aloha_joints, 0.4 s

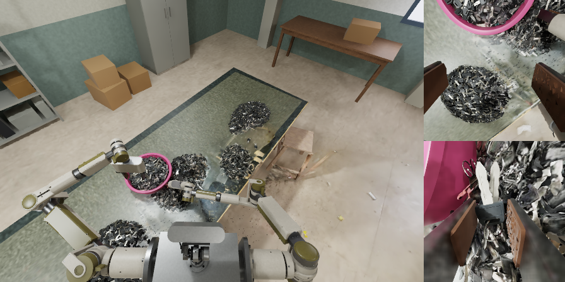R joints -29 106 -61 -140 -56 -92, 509 200 74, 38 41 -83, 5 -90 -43, 27. L joints -23 36 -109 -108 104 -57, 415 374 372, 1 2 -100, -1 -100 -2, 84. Camera -97 -32 1324, 63 -1 -78, 1 -100 2
[-0.408, 0.626, -1.911, -1.891, 1.811, -0.993, 1.00, -0.513, 1.859, -1.061, -2.435, -0.972, -1.598, 0.33]

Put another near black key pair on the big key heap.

[-0.408, 0.626, -1.911, -1.891, 1.811, -0.993, 1.00, -0.514, 1.871, -1.039, -2.421, -0.973, -1.611, 0.15]
